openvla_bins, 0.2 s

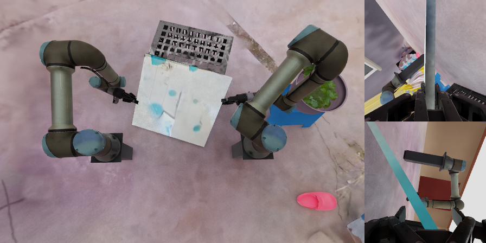R 246 -128 1283, -99 11 -2, 1 -9 -100, 88. L -323 -144 1405, 91 42 1, 18 -41 89, 19. Camera 1465, 0 -25 -97

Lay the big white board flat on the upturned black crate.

129 127 128 119 125 128 255 128 128 128 128 128 128 1
